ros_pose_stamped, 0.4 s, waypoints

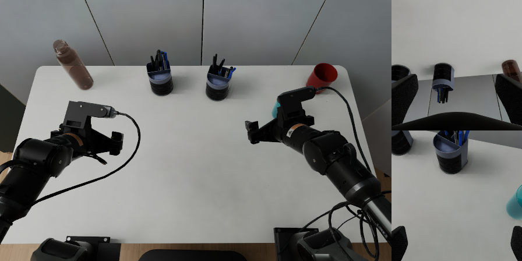R 306 -205 234, 63 22 -74, 26 -96 -6, 99. L 281 224 232, 53 -12 -84, 21 98 -1, 98. Camera 11 -8 863, 40 -1 -92, -3 -100 0
right_pose: {position: {x: 0.3060, y: -0.2046, z: 0.2337}, orientation: {x: -0.926, y: -0.115, z: -0.351, w: 0.074}}
right_gripper: {position: 0.0988}
left_pose: {position: {x: 0.2810, y: 0.2245, z: 0.2322}, orientation: {x: 0.100, y: 0.953, z: -0.033, w: 0.283}}
left_gripper: {position: 0.0981}

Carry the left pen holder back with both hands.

finished: true
